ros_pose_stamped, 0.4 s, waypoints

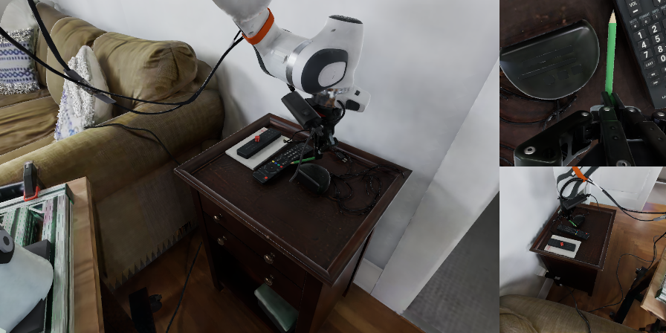R 706 108 47, 0 0 -100, 18 98 0, 5. Camera 274 -357 522, 32 69 -64, 89 -45 -3
pose: {position: {x: 0.7057, y: 0.1083, z: 0.0472}, orientation: {x: -0.091, y: -0.996, z: 0.000, w: 0.002}}
gripper: {position: 0.0055}

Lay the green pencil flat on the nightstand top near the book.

pose: {position: {x: 0.6954, y: 0.1094, z: 0.0610}, orientation: {x: -0.095, y: -0.995, z: -0.001, w: 0.002}}
gripper: {position: 0.0000}
